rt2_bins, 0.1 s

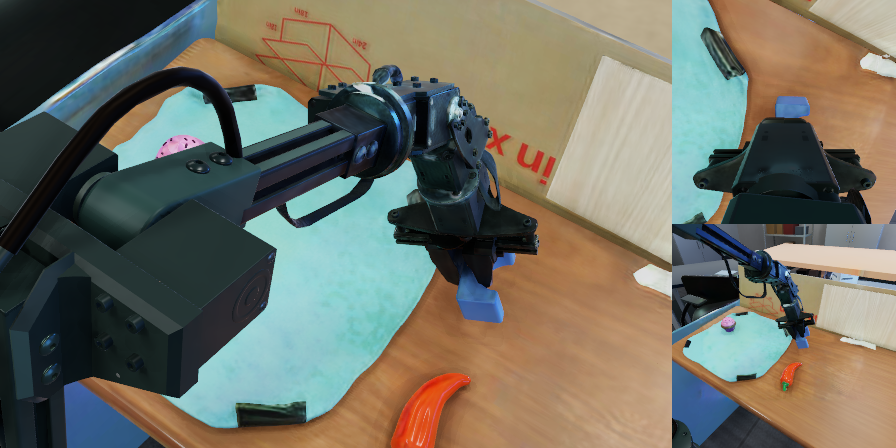R 355 -28 60, 17 -23 -96, 32 -91 27, 15. Camera 20 -157 576, 48 36 -80, 60 -80 0

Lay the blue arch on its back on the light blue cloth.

0 120 147 128 113 119 146 255
